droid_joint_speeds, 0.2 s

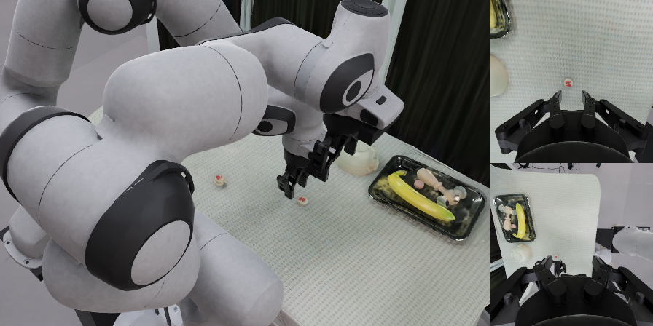R joints 0 -40 -1 -154 -1 114 45, 334 -257 313, 0 -1 -100, -100 -1 0, 85. L joints -29 26 -11 -125 10 150 -2, 423 -116 54, 0 0 -100, -100 0 0, 44. Camera -274 -567 1021, 51 45 -73, 67 -74 0

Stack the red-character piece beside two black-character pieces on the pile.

[0.00, 0.00, 0.00, 0.00, 0.00, 0.00, 0.00, 0.00, -0.03, 0.07, 0.01, 0.10, 0.01, -0.02, -0.03, 0.48]
